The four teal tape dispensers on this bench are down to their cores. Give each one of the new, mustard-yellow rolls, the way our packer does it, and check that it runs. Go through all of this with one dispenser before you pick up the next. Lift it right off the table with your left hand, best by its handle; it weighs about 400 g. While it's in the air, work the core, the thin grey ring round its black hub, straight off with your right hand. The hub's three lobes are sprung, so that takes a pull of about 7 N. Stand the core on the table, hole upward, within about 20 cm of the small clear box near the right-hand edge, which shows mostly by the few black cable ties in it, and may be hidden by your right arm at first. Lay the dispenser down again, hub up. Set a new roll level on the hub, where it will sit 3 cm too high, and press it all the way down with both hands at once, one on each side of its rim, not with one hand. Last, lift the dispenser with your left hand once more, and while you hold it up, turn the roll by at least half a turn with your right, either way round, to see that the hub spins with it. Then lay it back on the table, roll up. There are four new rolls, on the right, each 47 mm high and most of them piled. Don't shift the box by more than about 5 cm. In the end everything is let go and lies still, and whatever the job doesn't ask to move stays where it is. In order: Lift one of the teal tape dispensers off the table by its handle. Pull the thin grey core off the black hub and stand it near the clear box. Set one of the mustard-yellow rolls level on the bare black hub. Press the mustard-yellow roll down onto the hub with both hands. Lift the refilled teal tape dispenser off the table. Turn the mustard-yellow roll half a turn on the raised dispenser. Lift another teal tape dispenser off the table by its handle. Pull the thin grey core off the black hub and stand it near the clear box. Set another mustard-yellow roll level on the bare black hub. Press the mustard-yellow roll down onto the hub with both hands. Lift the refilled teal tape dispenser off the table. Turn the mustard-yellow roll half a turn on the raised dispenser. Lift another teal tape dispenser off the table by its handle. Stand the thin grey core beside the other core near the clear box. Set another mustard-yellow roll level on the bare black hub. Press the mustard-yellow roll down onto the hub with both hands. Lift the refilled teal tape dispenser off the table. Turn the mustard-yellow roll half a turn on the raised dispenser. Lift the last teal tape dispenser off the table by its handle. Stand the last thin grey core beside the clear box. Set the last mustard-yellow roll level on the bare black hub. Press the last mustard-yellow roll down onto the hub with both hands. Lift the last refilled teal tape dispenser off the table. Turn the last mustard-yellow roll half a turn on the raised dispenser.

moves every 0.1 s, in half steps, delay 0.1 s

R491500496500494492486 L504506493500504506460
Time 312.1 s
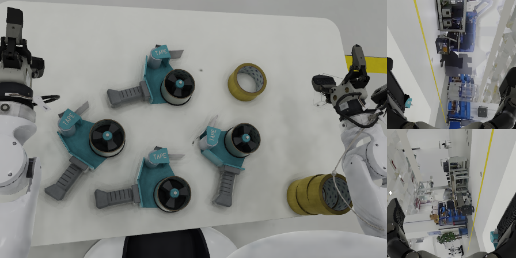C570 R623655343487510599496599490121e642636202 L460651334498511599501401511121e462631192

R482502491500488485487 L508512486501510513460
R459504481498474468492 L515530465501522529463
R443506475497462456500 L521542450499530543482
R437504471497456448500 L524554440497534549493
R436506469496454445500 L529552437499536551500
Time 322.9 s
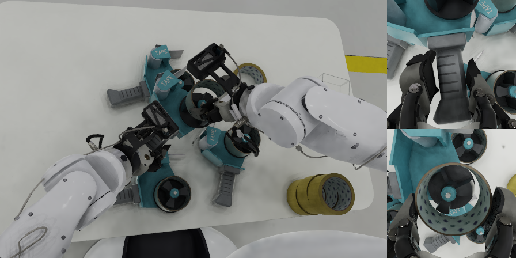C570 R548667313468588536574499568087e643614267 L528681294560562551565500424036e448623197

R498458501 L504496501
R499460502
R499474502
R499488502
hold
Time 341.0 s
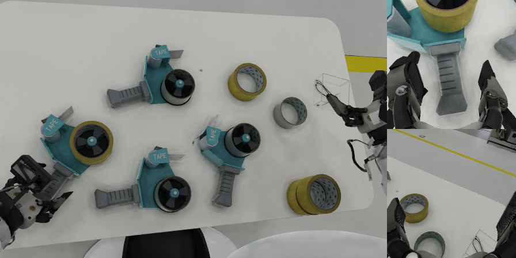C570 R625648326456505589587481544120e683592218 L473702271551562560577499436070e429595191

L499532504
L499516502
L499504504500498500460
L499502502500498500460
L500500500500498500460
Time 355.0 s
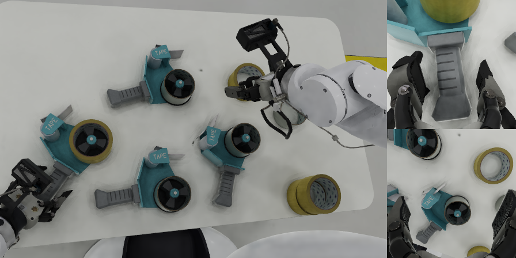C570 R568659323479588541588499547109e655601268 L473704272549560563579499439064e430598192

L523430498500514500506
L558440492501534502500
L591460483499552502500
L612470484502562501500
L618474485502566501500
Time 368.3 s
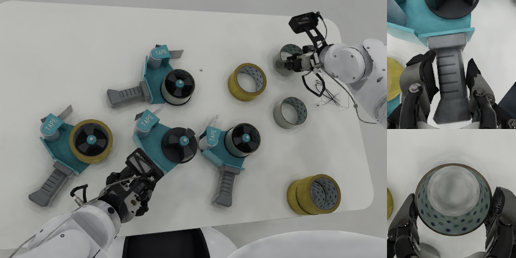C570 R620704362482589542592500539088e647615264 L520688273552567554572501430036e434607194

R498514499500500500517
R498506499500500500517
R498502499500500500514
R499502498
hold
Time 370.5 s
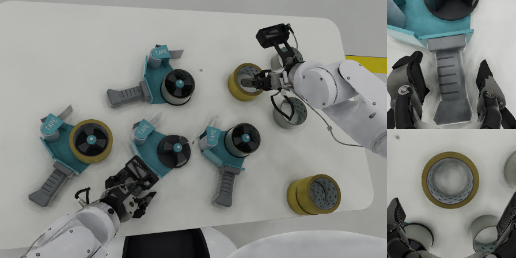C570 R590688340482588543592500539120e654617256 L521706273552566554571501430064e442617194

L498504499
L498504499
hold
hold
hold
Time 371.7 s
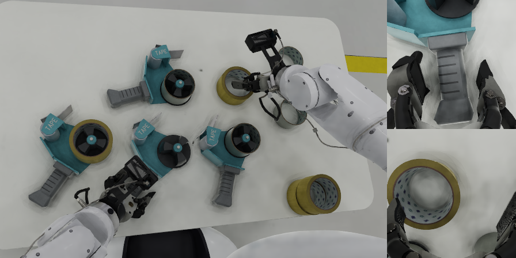C570 R589702344482588544592499539120e648621258 L520707273552567553571501430064e442617194

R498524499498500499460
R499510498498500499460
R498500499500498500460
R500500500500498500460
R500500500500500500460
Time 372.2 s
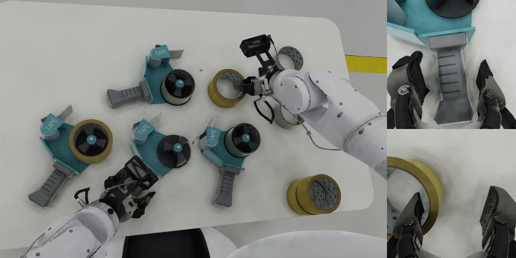C570 R588705344482588543592500540061e645622258 L520707273552567553571501430064e442617194

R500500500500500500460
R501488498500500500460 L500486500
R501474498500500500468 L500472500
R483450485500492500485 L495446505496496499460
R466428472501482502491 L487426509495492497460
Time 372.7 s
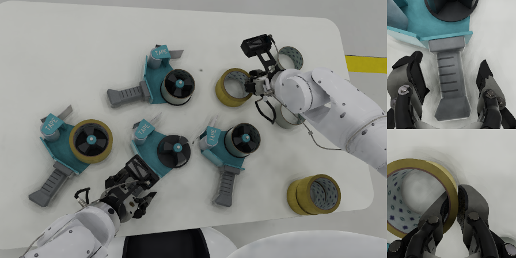C570 R587701341482589542591499541009e647621258 L520702273551568553572499431051e440614194

R439420451503470503492 L470426529486476490460
R425426431502462501492 L452440541474460487469
R416428420500458500492 L441448553471452484481
R416428420502456501492 L438450556470450482500
R413446421501456502492 L435454557469450484500
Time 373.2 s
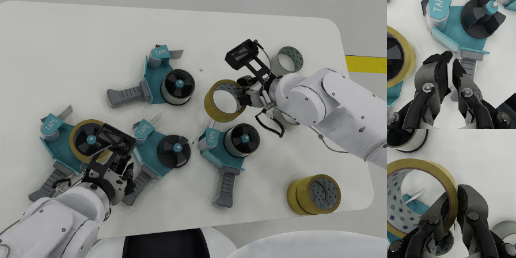C570 R569683324469589534573500568008e652617258 L508687283541575552590475464000e435609194

R412466417501458502492 L437454558471450484500
R407496412502458501492 L457462545480464489500
R403516406500456500492 L475472533489478493500
R407526407499458502492 L490486516497490497500
R407526412499462502492e450530503 L496492509
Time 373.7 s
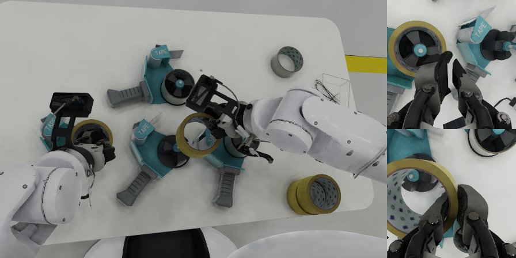C570 R547682302458588520542499591008e647619260 L498681291533580549593464496000e435609195

R434520435498472499492e458524501 L499496502
R454512455498482501492 L499496502
R479504484499492502492
R491500494
hold
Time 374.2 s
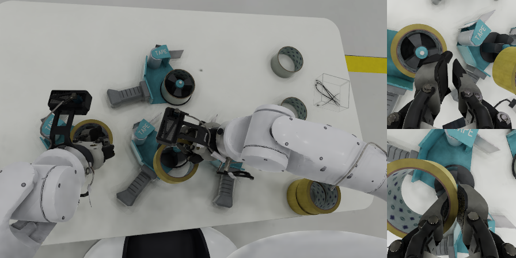C570 R537686293456589514529500596008e640622261 L498680292533580550593464496000e435609195

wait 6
R501500504
R503500511
R508500525
R511500536
R514502541
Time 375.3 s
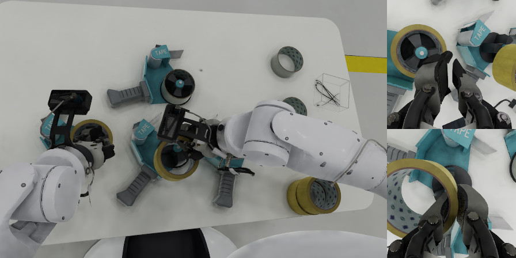C570 R538686296455588513528501596008e640622262 L498680292533580550593464496000e435609195

R516502541498500499492
R512514532
R509524527
R506534510
R504542501
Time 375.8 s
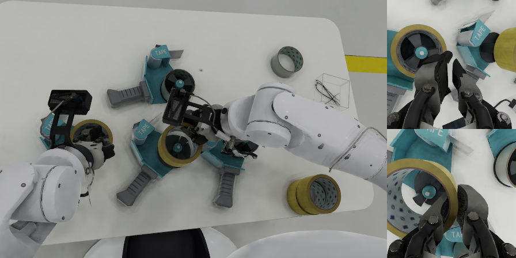C570 R540689303455588512528501596008e639621263 L498680292533580550593464496000e435609195

R501536496
R501524496
R501512498501500498516
R502508499501500498516
R502504499500500500512
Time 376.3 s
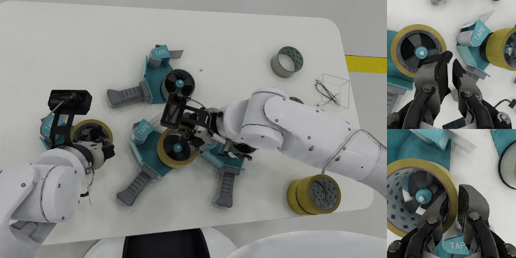C570 R540694303455588512528501596016e638622262 L498680292533580550593464496000e436610195

R504504499
R504492499 L517502498
R502480499 L534504497
R502458499498506501500 L578506494
R506442500497512503500 L607508493
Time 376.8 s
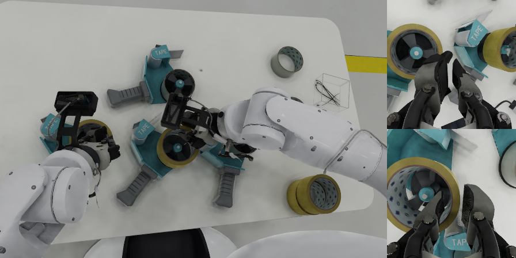C570 R540691302455589511529503596022e640622261 L504681291531581551594466497000e439614197

R512454493493530511500 L628506492499504496500
R519474484487544517500 L628506492
R526494472481550518500 L595506494
R528498472480556520500 L562506493
R526500472480556520500 L525506498
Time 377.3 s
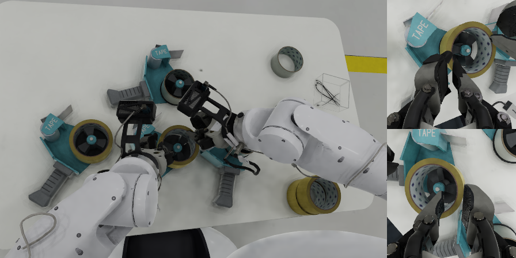C570 R544683299449583521563519575022e647624253 L528683290533580550593464496000e450626202

R527502470480554520500 L511502499
R521500475486544515500
R518502478487532511500 Le511506488
R507500487492516506477 Le512508487
R505502495498506501477 L502504499
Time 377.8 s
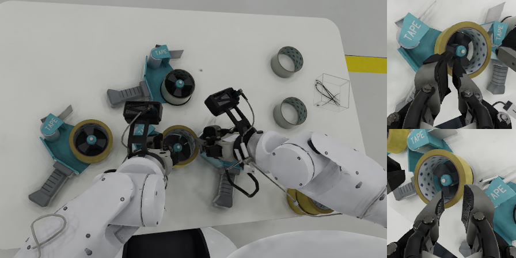C570 R549683294448580529581536547011e652628241 L530683290534580550593464495000e452627203

R502500499500502500489e499506489
hold
hold
hold
hold
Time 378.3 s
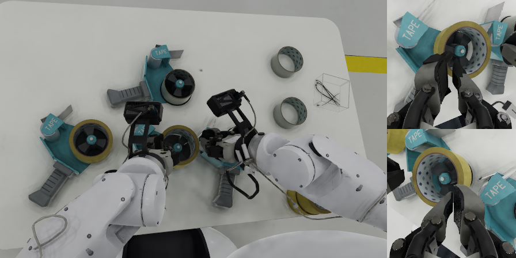C570 R549683294448580529581536546000e652629239 L530683290534580550593464495000e453628202

hold
hold
R500504500 L501504498
R498508499 L501510498
R498520501 L499524498
R496528501 L499534496
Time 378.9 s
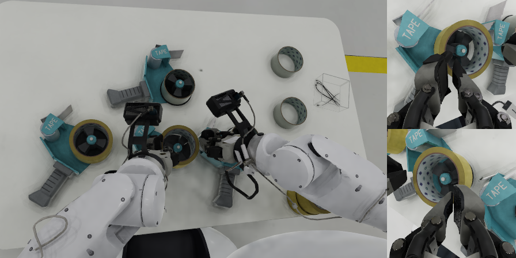C570 R549684294448580529581536546000e651629239 L530685290534580550593464495000e453628201

R499534498 L500536494
R499536498 L501534496
R501536498 L503532497
R502540494 L502534494
R502536494 L502530494
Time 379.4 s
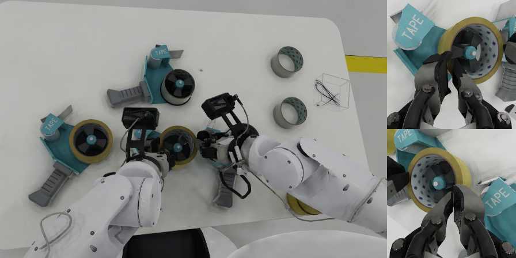C570 R548692295448580530581536546000e649631238 L530693290534580550593464495000e455629200

R501532496 L502530494
R501524496 L502522494
R501520496 L502516494
R503514497 L502510494
R503512495 L500510494
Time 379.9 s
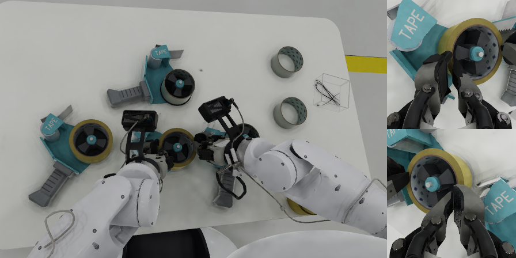C570 R548696295448580530581536546000e649631237 L530697290534579551593464495000e456630200

R505500495 L500498492
R507488496 L500488492
R531462508511502499540 L497474487508512502540
R552440522523502500540 L494462484517522505540
R586438535533504500540 L487472472524534510540
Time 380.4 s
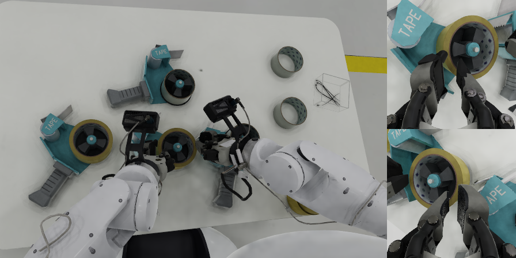C570 R552688296448577536581532548030e655627235 L529692288536577552593466486031e452626199

R607442543541506501540 L486482465532544513539
R621448542542506497540 L482492460533546515527
R620448540542506497540 L482492458533548515513
R619448542542506497540 L484492461531546514500
R618450539540506496534 L481494462529542514500
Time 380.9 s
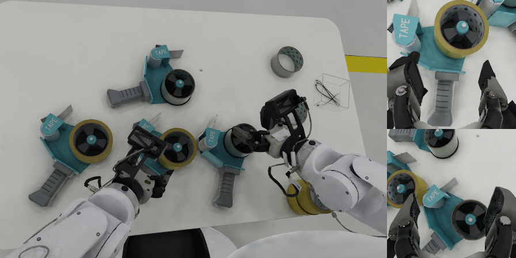C570 R579672309449555566583513553101e673611226 L525688280551565557580489441070e439614197

R620448540540506496519 L487496472520530509500
R618448539542506497507 L491502481511518507500
R619452542543506495500 L496500491505508503500
R619452542540506496500 L497502495
R615452541538508496500
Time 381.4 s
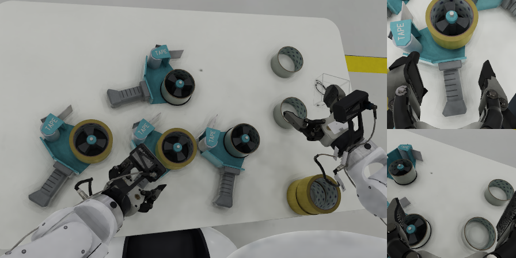C570 R607656320452524585586493550119e682594222 L523687276556562555570500429070e434608198

R610454539538508496500
R580468527528504497500
R555484519515504498500
R524492510506502500500
R509500504
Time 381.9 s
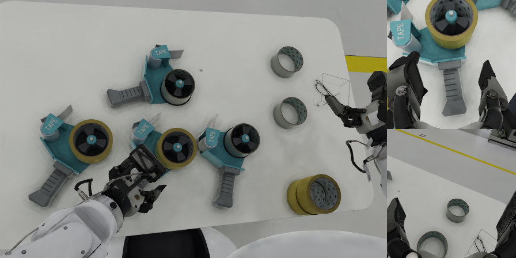C570 R624648326456506590588481544120e683589222 L523687276556562555570500429070e434608198

hold
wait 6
L497516495
L492532490
L488560482
L489580480
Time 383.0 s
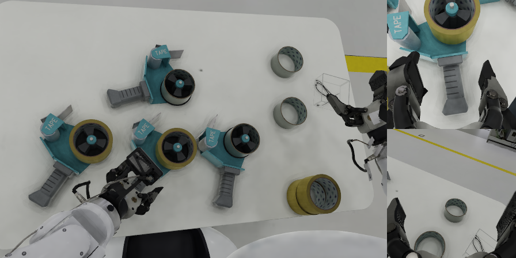C570 R625648326456506590588481544120e683589222 L522692275556561556570500429070e435609198

L491578485
L500562494
L501534502
L503516503
L503504505501498498460
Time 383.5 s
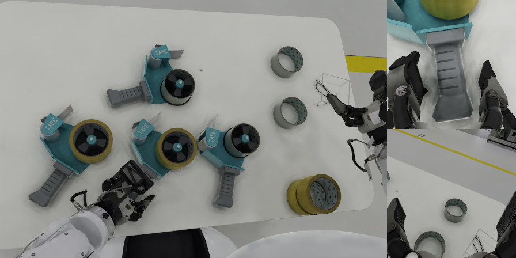C570 R625648326456506590588481544120e683589222 L520707272556562555570500429070e440615197

L503500503501498498460
L500500500500500500460
L499498498498500501461
L499500498498500501465
L499500498500500500465
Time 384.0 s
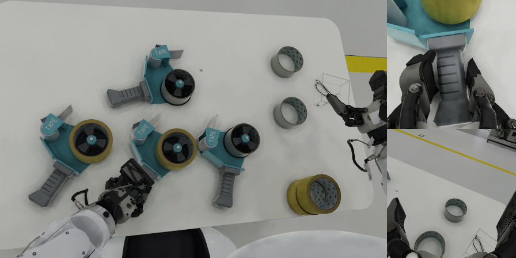C570 R625648326456506590588481544120e683589222 L521706273556561556571500429036e440615197

L499500498500500500465
hold
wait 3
R478504496 L500492500
R456508493 L500482500
R442508491 L501458502
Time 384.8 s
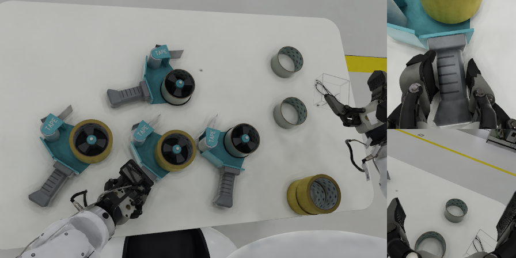C570 R621649326456506590588480544120e683591222 L520706271555563555571500429036e438614197

R440510491 L504436507
R464506495 L511420513505500497490
R486502496 L513418514507502498490
L529418530516506508490
L545420549525508517490
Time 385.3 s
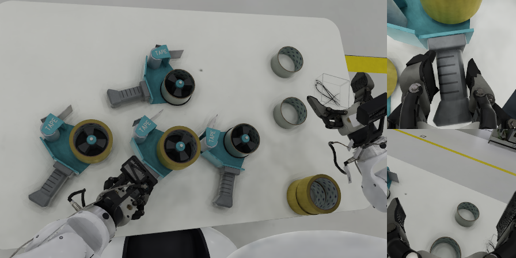C570 R614650325456505590588481544120e681596222 L520691273552564556569506428036e435610198

L574416573537514524490
L589418587546518531490
L597416594550520532490
L596416591549520534490
L594418591547520533490
